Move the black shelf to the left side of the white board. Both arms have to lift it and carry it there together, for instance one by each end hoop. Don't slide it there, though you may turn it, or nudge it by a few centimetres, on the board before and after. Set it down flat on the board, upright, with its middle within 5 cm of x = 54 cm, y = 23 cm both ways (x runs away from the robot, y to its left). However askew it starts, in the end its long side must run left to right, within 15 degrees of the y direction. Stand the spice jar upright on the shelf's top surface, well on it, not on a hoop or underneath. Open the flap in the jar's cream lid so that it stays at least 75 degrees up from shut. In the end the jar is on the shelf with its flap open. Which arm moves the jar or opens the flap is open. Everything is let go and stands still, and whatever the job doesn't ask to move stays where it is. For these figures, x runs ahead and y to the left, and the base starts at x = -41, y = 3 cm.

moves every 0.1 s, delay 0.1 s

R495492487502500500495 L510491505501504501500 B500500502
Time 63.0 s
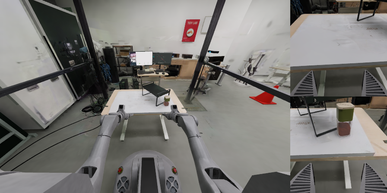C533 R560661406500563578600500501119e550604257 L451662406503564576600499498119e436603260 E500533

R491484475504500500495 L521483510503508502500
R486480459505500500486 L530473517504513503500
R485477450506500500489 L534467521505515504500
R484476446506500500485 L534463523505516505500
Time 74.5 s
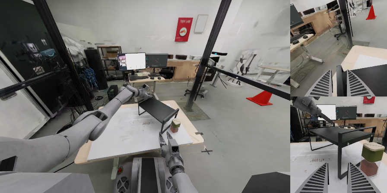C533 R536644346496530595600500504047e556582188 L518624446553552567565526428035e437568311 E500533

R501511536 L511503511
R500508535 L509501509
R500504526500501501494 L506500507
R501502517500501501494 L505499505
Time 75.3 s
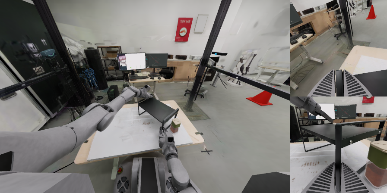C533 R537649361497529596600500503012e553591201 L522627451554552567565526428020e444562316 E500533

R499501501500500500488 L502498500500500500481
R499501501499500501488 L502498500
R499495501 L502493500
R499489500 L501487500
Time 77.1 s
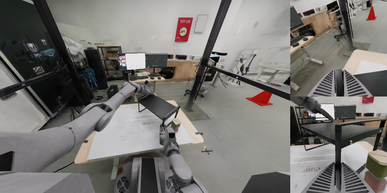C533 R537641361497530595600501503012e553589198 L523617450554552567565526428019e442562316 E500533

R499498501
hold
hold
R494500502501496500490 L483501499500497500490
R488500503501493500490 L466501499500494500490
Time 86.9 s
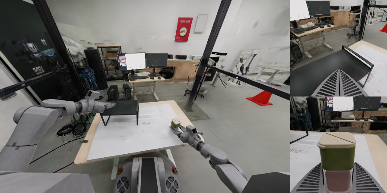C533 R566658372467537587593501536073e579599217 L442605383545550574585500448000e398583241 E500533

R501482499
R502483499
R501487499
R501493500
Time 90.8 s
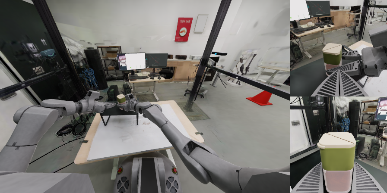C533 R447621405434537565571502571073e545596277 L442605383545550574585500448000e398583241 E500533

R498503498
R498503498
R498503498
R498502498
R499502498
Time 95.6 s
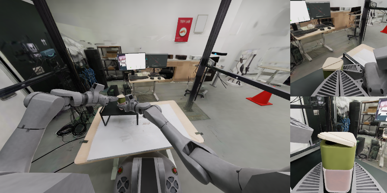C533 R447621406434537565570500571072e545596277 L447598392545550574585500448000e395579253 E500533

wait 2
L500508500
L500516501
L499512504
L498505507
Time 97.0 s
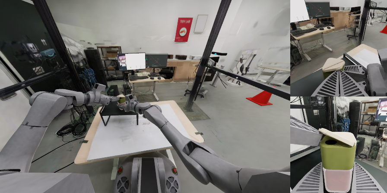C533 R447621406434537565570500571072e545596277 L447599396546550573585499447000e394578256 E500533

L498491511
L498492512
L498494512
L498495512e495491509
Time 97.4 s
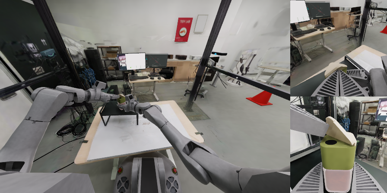C533 R447621406434537565570500571072e545596277 L448597399546550573585499447000e394576260 E500533

L498497510e495491506
L496496508
L498497505
L499497504
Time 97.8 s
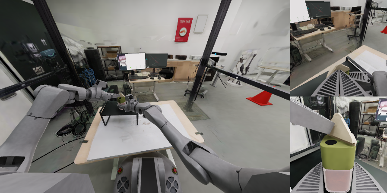C533 R447621406434537565570500571072e545596277 L447596401546551573585499448000e393574262 E500533

L499498503
L499498503
L499498502
L499498502
L499498502
L499499502
hold
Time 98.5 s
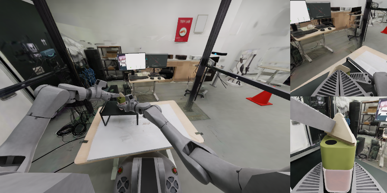C533 R447621406434537565570500571072e545596277 L447596402545550574585500448000e393574262 E500533

hold
hold
R499500499500500500529 L495498492
R499500499500500500529 L490496485
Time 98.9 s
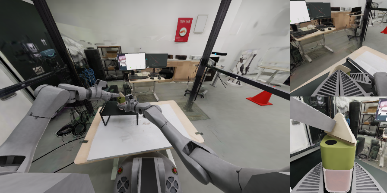C533 R447621405434537565570500571073e546596277 L446595402545550574585500448000e392573261 E500533

R508495492500500500527 L489497477
R516487486501500501507 L488498472
R525484479501500501506 L488500471
R529483474 L489502472
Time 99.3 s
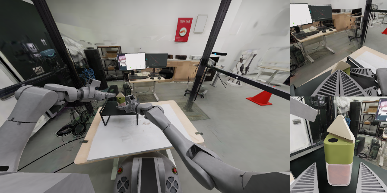C533 R451619400434538565570500571101e549598273 L440591394545549575586501448000e390572254 E500533

R530482473500501501505 L493503478e493491478
R529483473 L496504483e493490482
R522487479 L496503491
R515491485 L500503496
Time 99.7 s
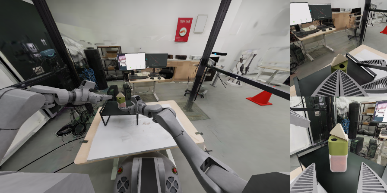C533 R462613390434538565570500571106e556602265 L437591387545550574585500448000e388570246 E500533

R508493493 L501501498
R503495499 L501500499
R501496502 L502500499
R501496502 L502500499
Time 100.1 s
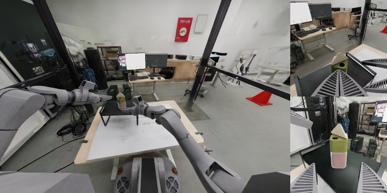C533 R465612387434538565570500571106e559603262 L437591387545550574585500448000e388570246 E500533

R501495502
R501495502
R500496501
R500497501
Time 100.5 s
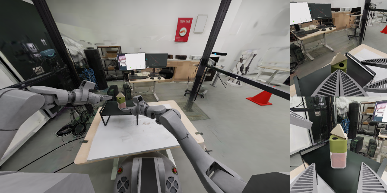C533 R465612387434538565570501571106e559603263 L437591387545550574585500448000e388570246 E500533

R500498501
hold
hold
hold
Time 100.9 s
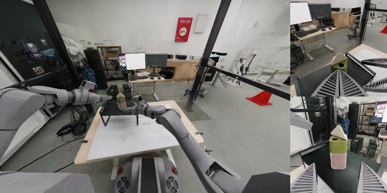C533 R465612387434537565570501571106e559603263 L437591387545550574585500448000e388570246 E500533

hold
hold
hold
hold
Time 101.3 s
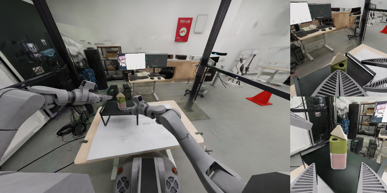C533 R465612387434537565570501571106e559603263 L437591387545550574585500448000e388570246 E500533

hold
hold
hold
hold
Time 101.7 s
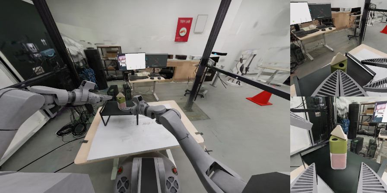C533 R465612387434537565570501571106e559603263 L437591387545550574585500448000e388570246 E500533

hold
hold
hold
hold
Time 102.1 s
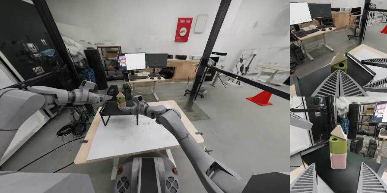C533 R465612387434537565570501571106e559603263 L437591387545550574585500448000e388570246 E500533

done
